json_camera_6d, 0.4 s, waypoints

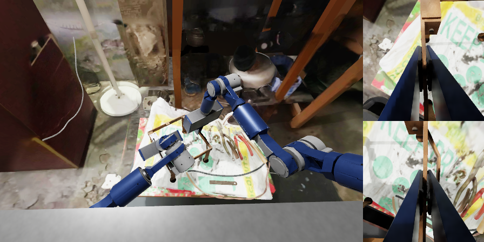R 75 47 809, -8 49 87, 86 -41 31, 3. L -111 116 759, -25 20 95, 86 -41 31, 3. Base. Camera 831, -1 -61 -79
{"right": {"position": [0.075, 0.047, 0.809], "rotation": [-0.510, -0.770, 0.384, 0.856, -0.411, 0.313], "gripper": 0.003}, "left": {"position": [-0.111, 0.116, 0.759], "rotation": [-0.453, -0.889, 0.067, 0.856, -0.413, 0.312], "gripper": 0.003}, "base": [0.000, 0.000, 0.000]}

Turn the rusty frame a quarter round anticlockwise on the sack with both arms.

{"right": {"position": [0.072, 0.057, 0.826], "rotation": [-0.538, -0.756, 0.374, 0.838, -0.431, 0.334], "gripper": 0.000}, "left": {"position": [-0.112, 0.130, 0.772], "rotation": [-0.475, -0.878, 0.058, 0.839, -0.432, 0.331], "gripper": 0.000}, "base": [0.000, 0.000, -0.001]}
